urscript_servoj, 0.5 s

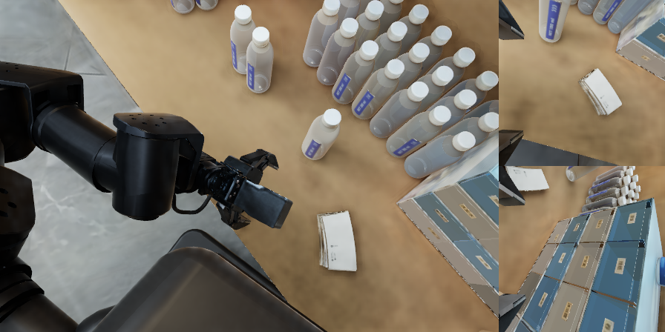R joints 53 -9 -41 -160 -20 52 32, 261 -333 205, 79 21 -58, 27 -96 2, 107. L joints -24 51 -60 -154 12 83 -23, 265 78 117, 26 -41 -87, -97 -13 -23, 107. Camera 158 32 806, 19 14 -97, 58 -81 0
servoj([0.9302, -0.1565, -0.7217, -2.7990, -0.3576, 0.9098, 0.5563]) # right
rq_move(0) # right
servoj([-0.4200, 0.8917, -1.0550, -2.6857, 0.2058, 1.4424, -0.3962]) # left
rq_move(0) # left

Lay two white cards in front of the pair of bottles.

servoj([-1.3268, 0.1429, -1.9210, -1.9955, 0.1842, 1.1384, -0.8842]) # left
